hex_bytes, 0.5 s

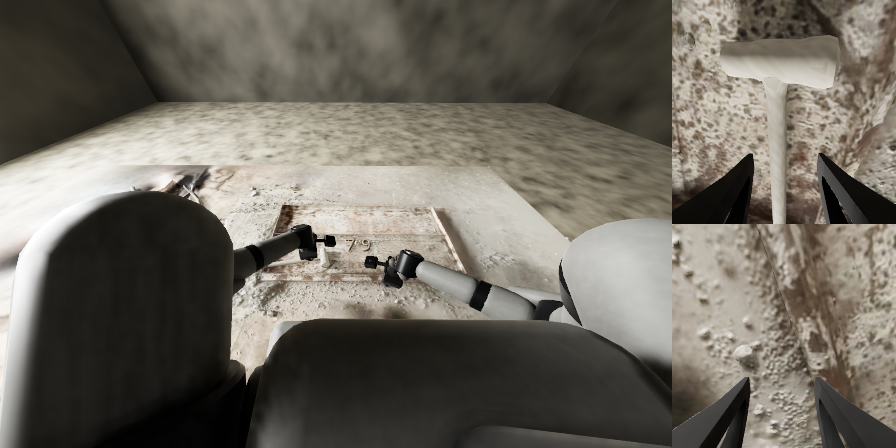R 204 678 352, -5 99 12, 35 -10 93, 45. L -110 659 460, 0 98 18, 16 18 -97, 44. Base. Camera 743, 0 72 69, 100 0 0

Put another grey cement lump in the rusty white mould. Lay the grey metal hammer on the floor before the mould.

7E06AD8EE91B6FF5F77A78327DA8D08468067FC83D800800800
